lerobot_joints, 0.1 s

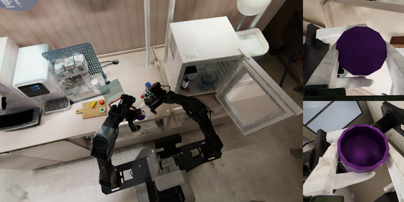R joints 34 129 -93 13 67 74, 300 68 210, -33 91 -26, -46 -39 -79, 61. L joints -33 111 -95 52 -20 147, 296 68 212, 10 -48 -87, 9 88 -47, 61. Camera -51 93 1136, 41 -12 -90, -28 -96 0
{"right_j1.pos": 33.6, "right_j2.pos": 129.5, "right_j3.pos": -93.0, "right_j4.pos": 12.9, "right_j5.pos": 66.9, "right_j6.pos": 73.8, "right_grip.pos": 62, "left_j1.pos": -33.3, "left_j2.pos": 110.6, "left_j3.pos": -94.7, "left_j4.pos": 51.6, "left_j5.pos": -20.1, "left_j6.pos": 146.7, "left_grip.pos": 62}

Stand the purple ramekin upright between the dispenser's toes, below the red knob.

{"right_j1.pos": 33.5, "right_j2.pos": 129.6, "right_j3.pos": -93.0, "right_j4.pos": 13.1, "right_j5.pos": 66.5, "right_j6.pos": 73.8, "right_grip.pos": 49, "left_j1.pos": -33.0, "left_j2.pos": 110.7, "left_j3.pos": -94.8, "left_j4.pos": 51.7, "left_j5.pos": -21.0, "left_j6.pos": 146.8, "left_grip.pos": 83}
